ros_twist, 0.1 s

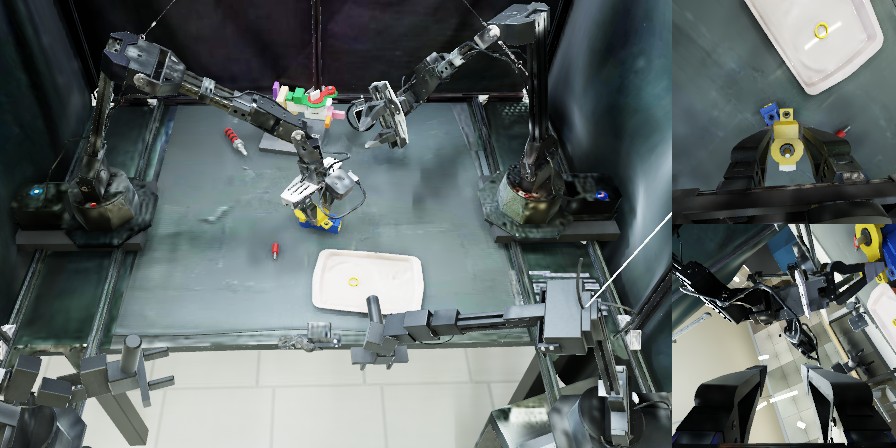R 58 -108 200, -79 62 6, -35 -36 -86, 31. L -34 -5 59, -19 -20 -96, -75 67 1, 34. Camera -883 -16 1017, 65 -2 -76, -2 -100 0

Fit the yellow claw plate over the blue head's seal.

right_twist: {linear: {x: 0.000, y: 0.000, z: 0.000}, angular: {x: 0.00, y: 0.00, z: 0.00}}
right_gripper: {position: 0.032}
left_twist: {linear: {x: 0.010, y: -0.006, z: 0.006}, angular: {x: -0.05, y: 0.03, z: 0.28}}
left_gripper: {position: 0.000}
